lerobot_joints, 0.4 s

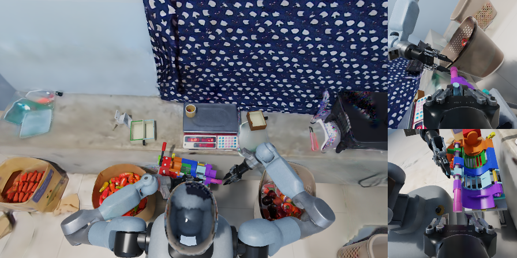R joints -19 31 -21 92 23 -31 -82, 347 -167 69, -30 63 -72, 91 -3 -40, 39. L joints 46 -36 18 -115 24 -20 21, 335 -36 88, 22 -90 -37, -51 21 -83, 18. Camera -88 -12 1334, 52 2 -85, 4 -100 0
{"right_j1.pos": -18.6, "right_j2.pos": 31.4, "right_j3.pos": -21.3, "right_j4.pos": 92.4, "right_j5.pos": 23.3, "right_j6.pos": -31.0, "right_j7.pos": -82.4, "right_grip.pos": 37, "left_j1.pos": 45.6, "left_j2.pos": -35.7, "left_j3.pos": 18.2, "left_j4.pos": -115.1, "left_j5.pos": 24.2, "left_j6.pos": -19.7, "left_j7.pos": 20.7, "left_grip.pos": 18}

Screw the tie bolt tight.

{"right_j1.pos": -12.6, "right_j2.pos": 27.8, "right_j3.pos": -27.6, "right_j4.pos": 91.2, "right_j5.pos": 28.0, "right_j6.pos": -28.2, "right_j7.pos": -82.1, "right_grip.pos": 38, "left_j1.pos": 47.7, "left_j2.pos": -35.5, "left_j3.pos": 18.5, "left_j4.pos": -114.2, "left_j5.pos": 31.0, "left_j6.pos": -21.7, "left_j7.pos": 14.6, "left_grip.pos": 17}
